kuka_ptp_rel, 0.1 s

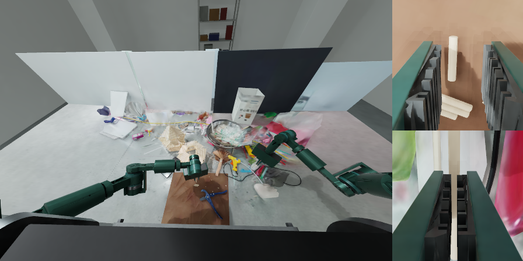R joints -80 55 80 -90 38 93 72, 435 -420 60, 1 1 -100, -75 -66 -1, 4. L joints 41 104 -9 -52 -47 78 -97, 332 37 35, 0 0 -100, 27 -96 0, 18. Torso joints 14. Base. Camera 59 0 844, 67 5 -74, 2 -100 -4

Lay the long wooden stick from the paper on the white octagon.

R: PTP_REL {A1 -0.27, A2 0.72, A3 -0.29, A4 1.89, A5 -0.59, A6 -1.94, A7 -0.81}
R: GRIP(0.0)
L: PTP_REL {A1 -0.40, A2 -0.21, A3 0.72, A4 -0.15, A5 -0.48, A6 -0.26, A7 -0.27}
L: GRIP(18.7)
